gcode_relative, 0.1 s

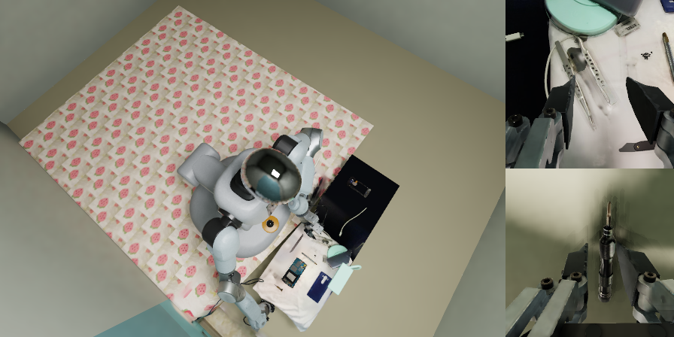R 395 -331 15, 18 31 -93, -95 -21 -25, 24. L 358 117 327, 65 -6 -76, -10 -99 -1, 41. Camera 138 -197 1836, -20 25 -95, 79 61 0

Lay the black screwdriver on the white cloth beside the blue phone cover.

T1 G91 G1 X-2.2 Y-0.5 Z-1.1 A0.0 B0.0 C0.0 S14.6
T2 G91 G1 X0.0 Y0.0 Z0.0 A0.0 B0.0 C0.0 S41.6
